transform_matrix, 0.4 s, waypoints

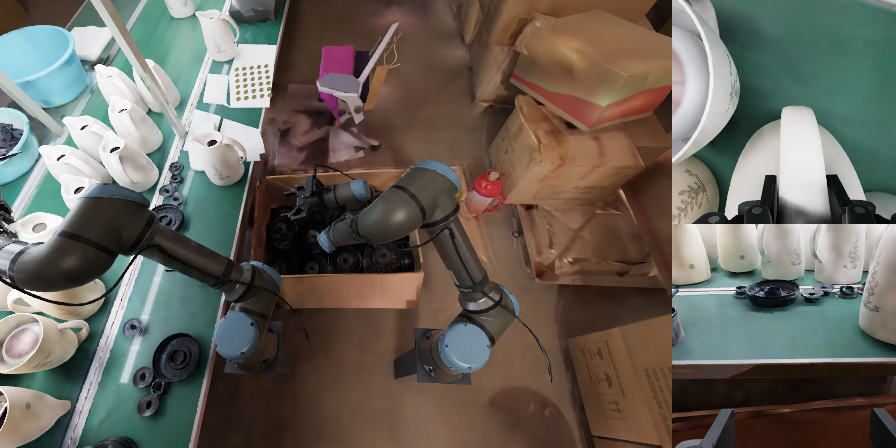R 481 251 89, 0 94 -35, 100 0 -1, 88. L 279 1050 217, -2 14 -99, 96 29 2, 35. Camera -120 22 1088, 47 3 -88, 5 -100 -1
right matrix: 0.005 1.000 -0.003 0.481 0.349 0.001 0.937 0.251 0.937 -0.006 -0.349 0.089; gripper: 0.088
left matrix: -0.294 0.956 -0.024 0.279 0.945 0.294 0.143 1.050 0.144 0.019 -0.989 0.217; gripper: 0.035

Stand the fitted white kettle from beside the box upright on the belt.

right matrix: 0.004 1.000 -0.003 0.481 0.348 0.002 0.937 0.251 0.937 -0.005 -0.348 0.089
left matrix: -0.306 0.952 0.000 0.272 0.951 0.305 0.044 1.074 0.042 0.014 -0.999 0.199; gripper: 0.000
